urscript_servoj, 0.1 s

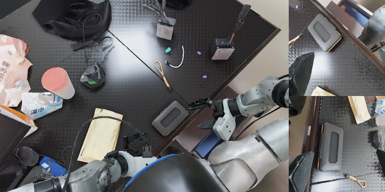R joints -27 -114 80 -10 -22 -54 -29, 137 -203 120, 36 71 -60, 71 21 67, 81. L joints -102 63 -112 -55 -41 19 -2, 133 -30 121, -3 -73 -68, -79 43 -44, 81. Camera 85 13 722, 30 -19 -93, -54 -84 0
servoj([-0.4670, -1.9973, 1.3913, -0.1794, -0.3809, -0.9399, -0.5089]) # right
rq_move(5) # right
servoj([-1.7857, 1.0972, -1.9578, -0.9661, -0.7243, 0.3309, -0.0344]) # left
rq_move(5) # left

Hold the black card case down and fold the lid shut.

servoj([-0.4581, -1.9987, 1.4007, -0.1755, -0.3803, -0.9418, -0.5118]) # right
rq_move(0) # right
rq_move(0) # left
